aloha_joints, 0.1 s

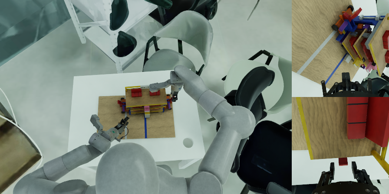R joints 88 35 -107 -68 19 30 66, 517 -226 114, 3 2 -100, 100 1 3, 37. L joints -25 48 60 -127 -134 -29 50, 369 54 125, 54 -41 -73, 61 -41 68, 0. Camera 18 -35 1278, 40 -2 -92, -7 -100 -1
[-0.434, 0.842, 1.049, -2.218, -2.347, -0.508, 0.874, 0.00, 1.536, 0.613, -1.876, -1.187, 0.324, 0.520, 1.157, 0.53]

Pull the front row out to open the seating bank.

[-0.434, 0.842, 1.049, -2.218, -2.347, -0.508, 0.874, 0.00, 1.535, 0.614, -1.878, -1.185, 0.323, 0.522, 1.157, 0.53]
